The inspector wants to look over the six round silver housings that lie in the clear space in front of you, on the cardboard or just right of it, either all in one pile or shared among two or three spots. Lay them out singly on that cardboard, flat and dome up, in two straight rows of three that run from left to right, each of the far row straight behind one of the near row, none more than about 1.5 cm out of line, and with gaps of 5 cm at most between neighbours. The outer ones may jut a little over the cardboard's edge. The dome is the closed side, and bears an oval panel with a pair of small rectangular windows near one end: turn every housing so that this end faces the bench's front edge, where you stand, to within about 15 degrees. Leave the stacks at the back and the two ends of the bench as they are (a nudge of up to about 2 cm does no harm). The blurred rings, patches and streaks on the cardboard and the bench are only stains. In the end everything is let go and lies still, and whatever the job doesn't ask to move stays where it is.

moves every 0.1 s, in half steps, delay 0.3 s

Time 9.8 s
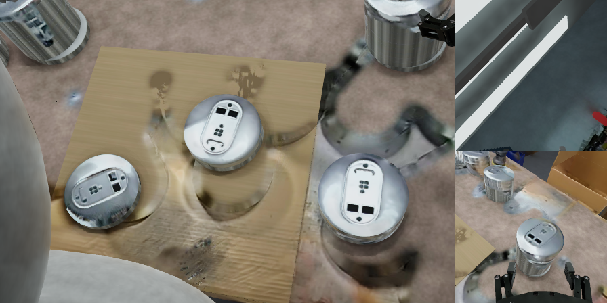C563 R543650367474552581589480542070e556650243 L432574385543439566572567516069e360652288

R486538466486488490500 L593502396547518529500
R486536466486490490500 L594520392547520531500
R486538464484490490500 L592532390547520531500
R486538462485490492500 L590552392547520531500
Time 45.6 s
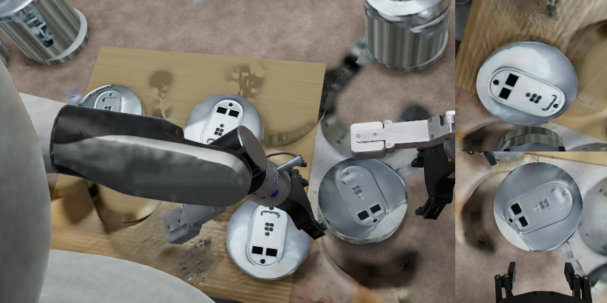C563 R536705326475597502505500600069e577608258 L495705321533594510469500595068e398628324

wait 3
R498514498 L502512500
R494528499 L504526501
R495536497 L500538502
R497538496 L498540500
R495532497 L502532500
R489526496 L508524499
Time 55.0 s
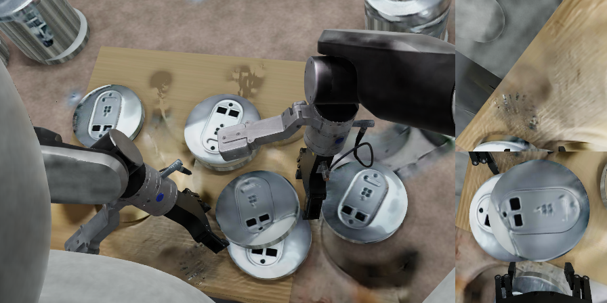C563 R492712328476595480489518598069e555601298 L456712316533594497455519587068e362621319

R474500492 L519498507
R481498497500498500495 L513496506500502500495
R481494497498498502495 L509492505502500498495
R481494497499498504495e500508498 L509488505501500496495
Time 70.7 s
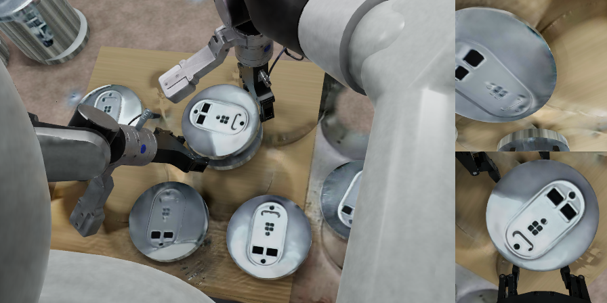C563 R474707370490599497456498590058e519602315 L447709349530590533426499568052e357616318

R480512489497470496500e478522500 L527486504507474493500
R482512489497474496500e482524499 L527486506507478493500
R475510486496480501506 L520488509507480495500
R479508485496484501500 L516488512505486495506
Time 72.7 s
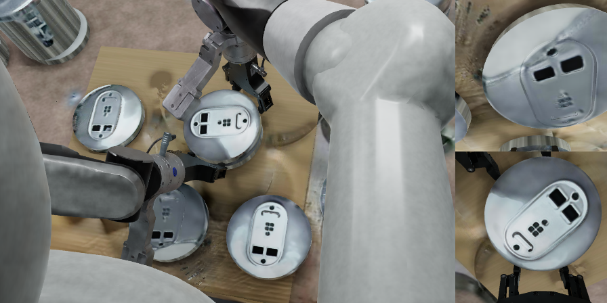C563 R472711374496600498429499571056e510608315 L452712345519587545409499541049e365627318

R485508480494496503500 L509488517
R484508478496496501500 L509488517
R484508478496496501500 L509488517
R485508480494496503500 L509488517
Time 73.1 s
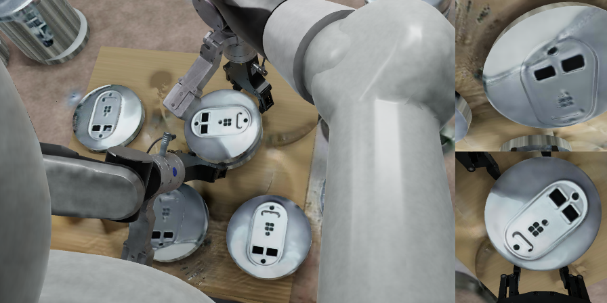C563 R472711374496600498429499571056e510608315 L452712345520587545409500541049e365627318

R485506480494496503500 L509488517
R487508480494496503500 L509488517
R485508480496496501500 L509488517
R485508480496496501500 L509488517
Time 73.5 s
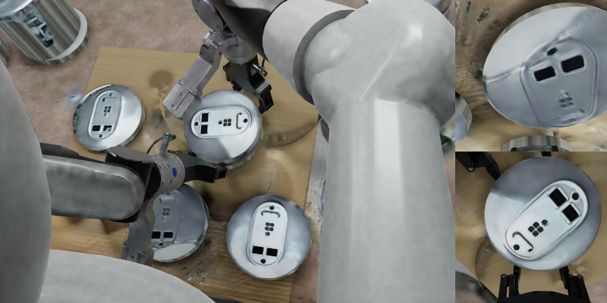C563 R472711374496600498429499571055e510608315 L452712345520587545409499541049e365627318

R486514474494496503500 L508494511
R485518468494496503500 L509500505
R493514481494496501514 L504504499504498497514
R503506495494496501500 L501504496
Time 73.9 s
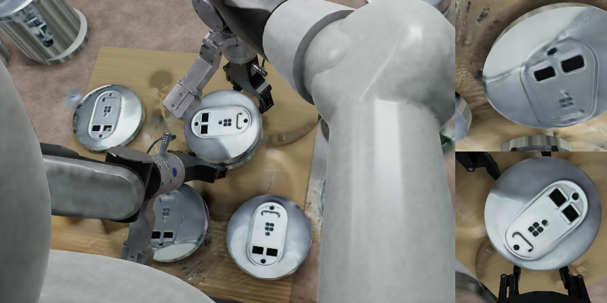C563 R472711374496600498429499571055e510608315 L452712345520587545409499541049e365627318

R504502499496496501496 L499498494502500498496
R507498503500498500492 L497496492500500498492
R505470503500500500492 L497468496500500500492
R506444501 L500442498e492468513
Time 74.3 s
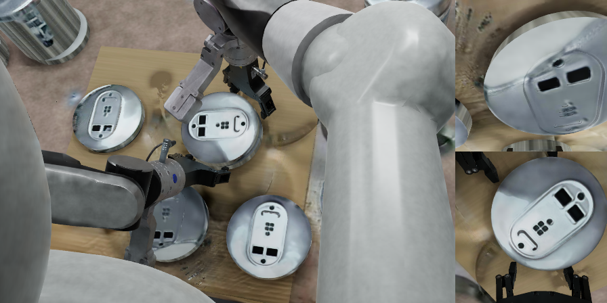C563 R471712373495600495428500569066e510608315 L452713344520586547408500540059e365627317

R520456497500514500512 L505454503502512498517
R534484486498526502513e560488495 L502484502500526500518
R535498478497540505509e567500489 L481500509495540505512
R528500473495552507500 L470496525495548505500
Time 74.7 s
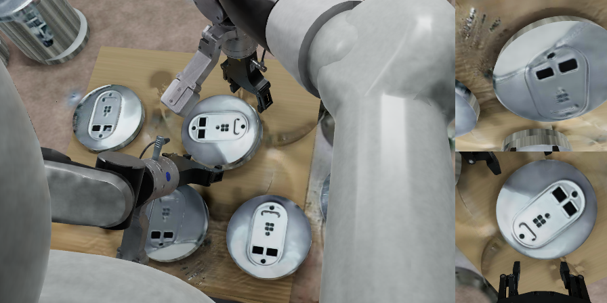C563 R472706372495600495429500570059e513605315 L452707342522586546409500542054e363624318

R521502468495552507500 L460494541497548507500
R520500471495552509500 L462496540497550507500
R515498467497552509500 L468496544499550506500
R515498465497554509500 L469496547499550508500
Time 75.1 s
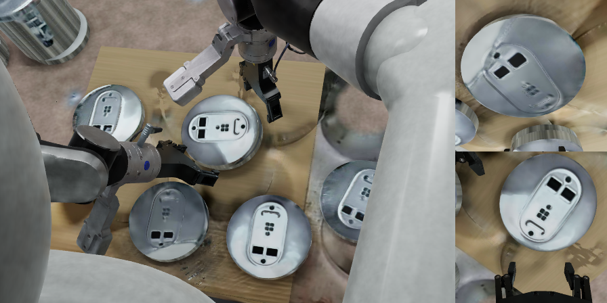C563 R477705368490599495455500589069e525603313 L449706343533588533428501569068e356615318

R508500460497554509500 L475496548500550510500
R506502463499554508500 L480496550500552510500
R500502460500552510500 L487496549499552508500
R497502458500552510500 L490494550501552508500
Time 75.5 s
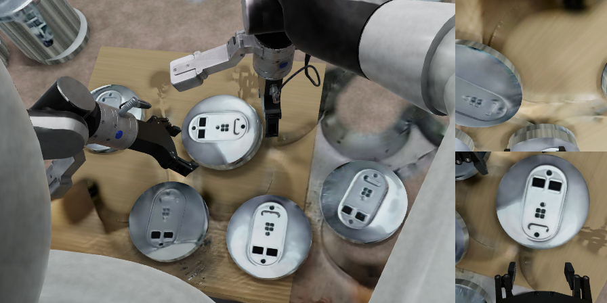C563 R479705362482598499494499600069e537604308 L443706350539591516460501592068e354605319

R491502459501552508500e548570448 L496496549504552510500
R487504457501552508500e538586443 L500496551504552510500
R479508455500552510500 L506496548504554510500
R479508457502552510500 L508498547504554510500
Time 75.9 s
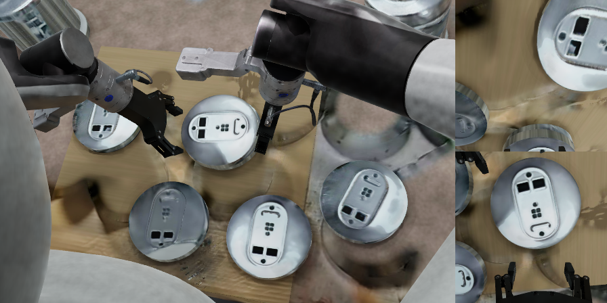C563 R479704355478597510533498594069e548612300 L440705358536593500499501600068e363598324

R471508458502552510500 L515498544505554507500
R469510456504556510500 L519500542505552507500
R463506461505560507500e475570457 L520502535505552507500
R457506458505566507500 L524502535505554507500
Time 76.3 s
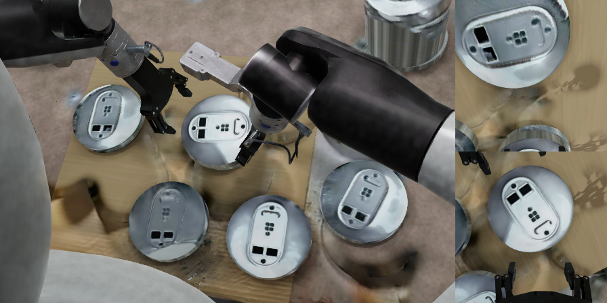C563 R475704349479595522569498572069e551632288 L442704369527596488543500590068e379597330

R464504463503560504500e470538489 L525502528505548507500e583518501
R462506466501548506500 L526502522507540505500e572516497
R470506478502528502500 L517500516505530505500
R477508483502520500500 L514502510503524504500
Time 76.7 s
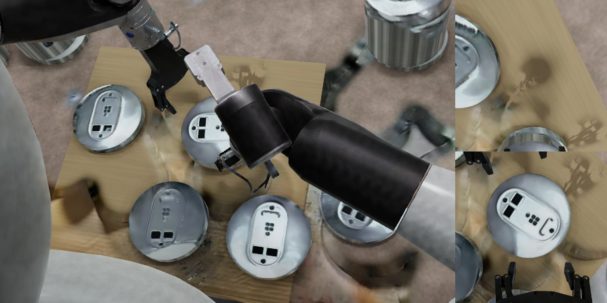C563 R470704345485593534590499543069e547643282 L445704375518597483571500571068e393600332

R484506486500510500500e492498511 L509504505502514502500
R490506487e504488512 L504502501
hold
R502502498
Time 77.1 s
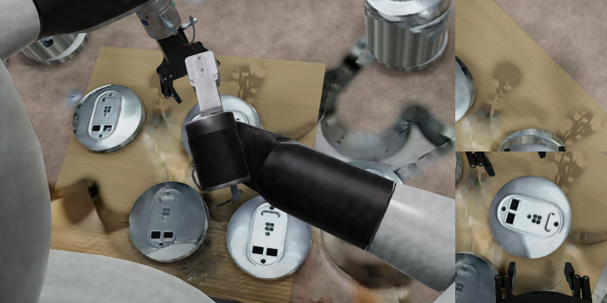C563 R465704342492592538598500521069e542648282 L448704378511598483584500555068e403603331

R501504496
R501504496
R502502498
hold
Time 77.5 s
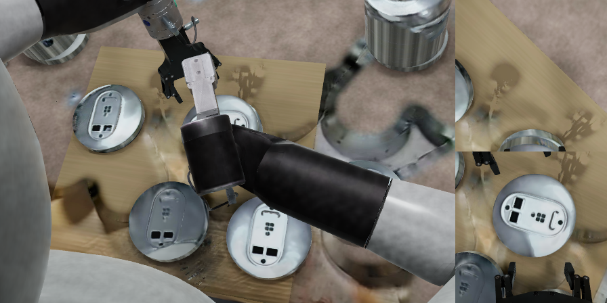C563 R464705342492592538598500521069e542646283 L448704378511598483584500554068e404603331

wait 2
R489514498500504500500 L499514496500504500500
R481526497500510500500 L497526494500510498500
R483536493 L497536494498506498500
R491538495e499494508 L498538498
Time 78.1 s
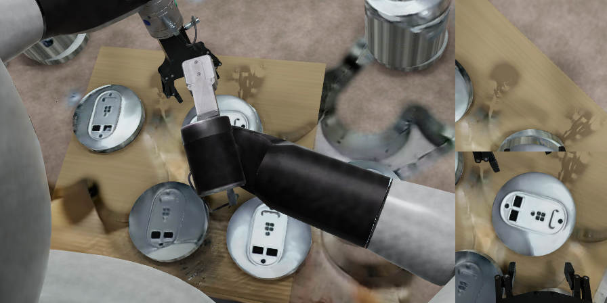C563 R464705342493592538598499521069e541647283 L448705378511598483585500553068e404604331

R496532503e503486516 L503532491
R502520512 L504526487
R499510516 L504514487
R492506515 L505508483
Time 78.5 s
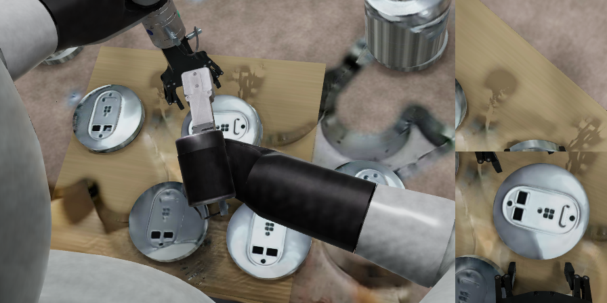C563 R461712341493592538599500517069e539648284 L448711377511598482587500550068e406609329

R491498520 L505500483
R489496522e494482525 L505498483
R493492517502500502495e500478524 L504500487500500500495
R496486515504500501492 L506502487498502500495
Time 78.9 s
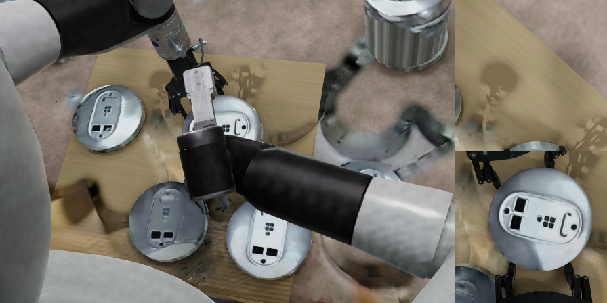C563 R461714343494592538599499517069e538646286 L449714374511598482586500550068e406609329

R498486512504500501495 L508504485498502498495
R498486514504500501492 L510502486498502498492
R498478514504500501495e503480518 L510494486496502499495
R498470514504500501492e506474523 L510488484496502499492
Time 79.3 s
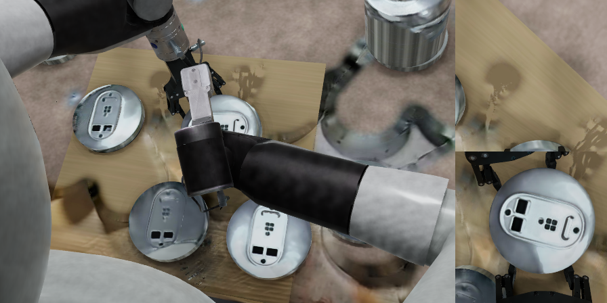C563 R460714344494593537598500518068e538644289 L448714375510598484586500551067e405607330

R501458518504500499492 L514474486497502496492
R499452516504502499493 L514466486497502496495
R497464519506502501494 L512476486495502497495
R495476521507502503500e502486510 L512492486
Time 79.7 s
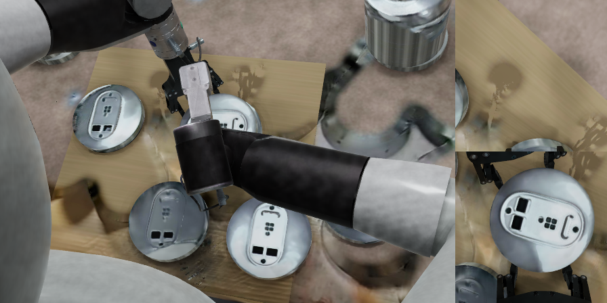C563 R460712343493593536598500518063e539641291 L448712375509598484586500551062e404605330

R497484519e502488510 L514500486
R499486518 L514502484495500497507
R499488516504502501506 L515502481
R499488516 L515502481
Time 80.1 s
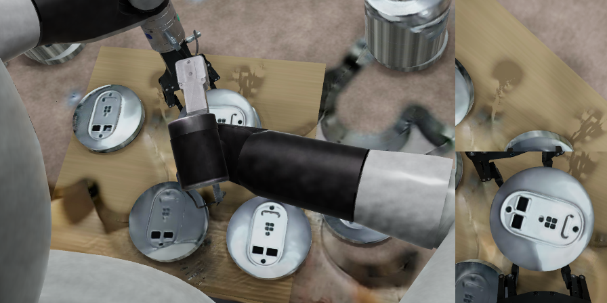C563 R460708343494593536598499518060e539639293 L448708375509598484586500551059e403602331

R499488516 L515502481495502497500
R499488516 L515504481495502497500
R499488516 L515504481495502497500
R499488516 L515502481495502497500
R499488516 L515502481495502497500
R499488516 L515504481495502497500
R499488516 L515502481495502497500
R499488516 L515502481495502497500
R492490511504496501500 L504504475495496497500
R485490508504490501500 L491504469495490497500
R474488502504478501500 L471502460495480495506
R465488499504470501500e500470524 L458502452495474495500
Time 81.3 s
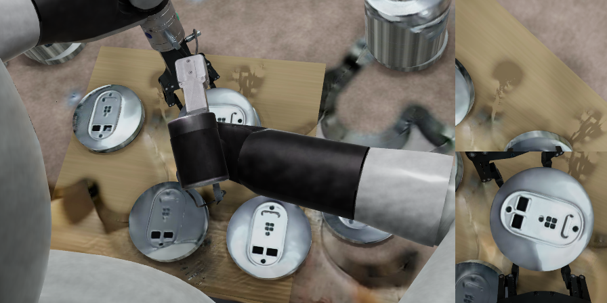C563 R460708343494593536598499519060e539638293 L447708375509598484585500552059e401601331

R461488496503468504500e498466527 L451500447495472495500
R461486498502468502500 L453498449495470495500
R457486499504468501500 L455498446493470495500
R455488497504468501500 L455498446495470495500
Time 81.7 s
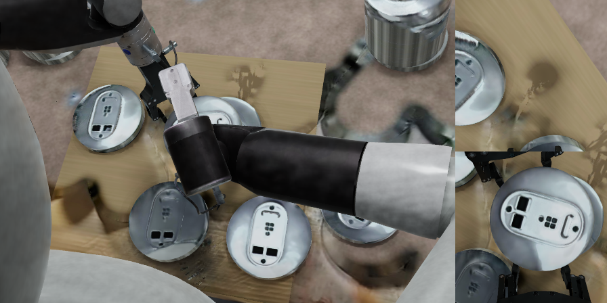C563 R456709341488593534594500535059e539636295 L438709370512598486576500565058e390595332

R455490497503470504500 L457498446495470495500
R451488496503470504500 L457498446495470495500
R451488498502468502500 L459496448495470495500
R449488496502468502500 L461496447495470495500
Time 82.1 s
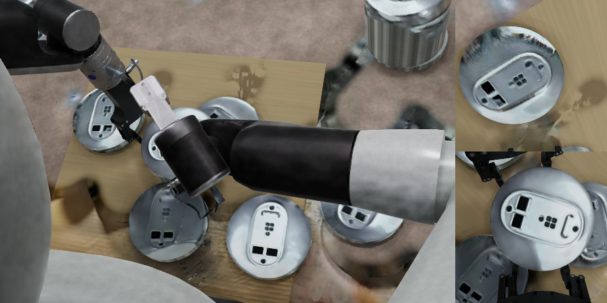C563 R450709338481593530583499556059e538632299 L425709362516598489558499581058e375590329

R449490496503468504506 L464496449497470492500e416508457
R446490494503468504500 L463496447497470492500e413516449
R447490496502468502500 L467496448497470492500
R444490495500468502500 L468494450499470494506
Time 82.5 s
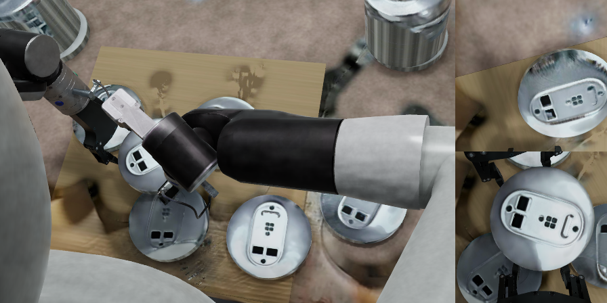C563 R442709336475594524568499573058e534630302 L413710354518598493538500593057e361588323

R442490495501468504500 L468494450499470494500
R440490493501468504500e454458532 L470494450497470492500e430520432
R440488493502468502500e448454533 L470494452499470492500e433526424
R439488496505466503500 L470494454499468492500
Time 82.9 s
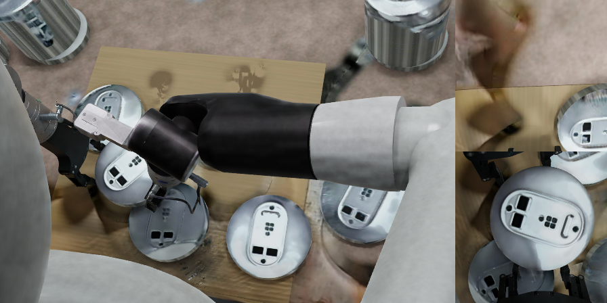C563 R435710334470594517549500587058e528626306 L402710345521598498515499599057e345590312

R436490492501466504500 L470496454499468494500
R436492490501466504500 L473496456499470494500
R432496491501466504500 L471500456501470494500e460522417
R431502489501466504506 L471504458501470494500e464522417
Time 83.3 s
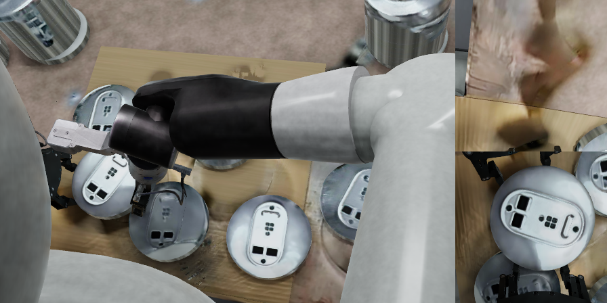C563 R427710333468594510528500596057e519618311 L392710336522598502492500600056e333593298

R435508488501472504500 L478512463499474494500
R443512487501476504500e451516496 L485514470499478494500
R453508487501482504500e467524493 L497510478501486496500
R459504482497488505500 L499508482501490496506
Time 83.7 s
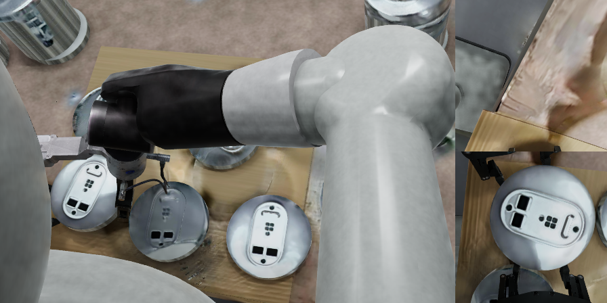C563 R417712333467594502506500600057e508614314 L383712328522597508470499595056e326596283

R466498487497492507506 L507506491499496496500
R474500488499496506500 L514504496
R478498489e499520494 L516500499
R478494487e499518494 L516496499
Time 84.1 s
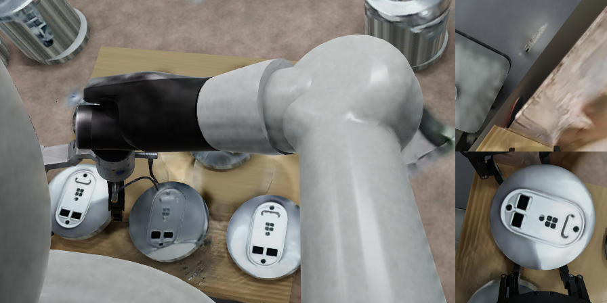C563 R413715332468595499495499600055e502616313 L379716324521597510460499591055e324597278

R476488488497500507500 L516494501501500496506
R476488490497498507500 L517494503
R476488490497498507500 L516494501
R476486490499498506500 L516494501
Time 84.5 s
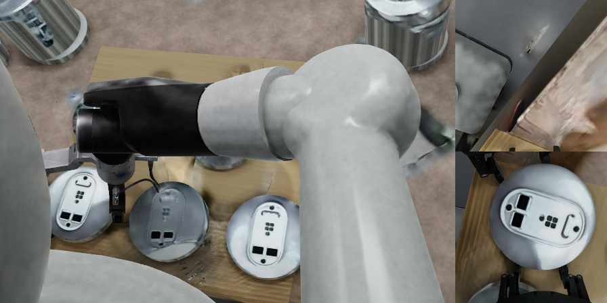C563 R413717332468595499494499600054e501618313 L379717324521597510459500591053e324597279

R476488490499498506500 L516494501
R476488488499498506500 L516494501
R476488490497498507500 L516494501
R476488488497498507500 L516494501
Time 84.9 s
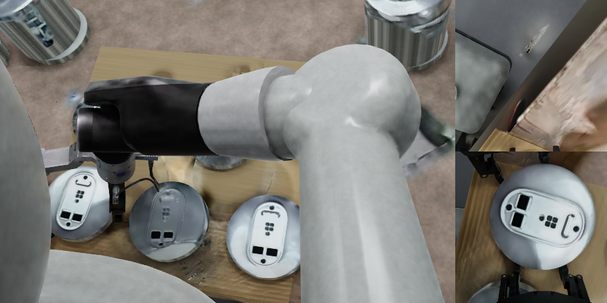C563 R413717332468595499494499600054e501618313 L379717324521597510459499591053e324597279

R476488490 L516492501
R476488490 L516492501
R476488490 L516494501
R473490484499494506500 L515496494501498496500
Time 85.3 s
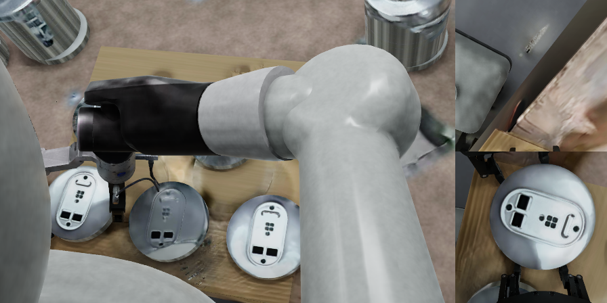C563 R413717332468595499494499600054e501618313 L379717324521597510459499591053e324597279

R471494480499490506500 L514500486501494496500
R486500486499492504514 L506502485499496496514
R501504494499496504500 L499504492
R506500497499498504496e519520495 L496500499501500496496
R508496499498498502492e519522495 L492496499502500498492
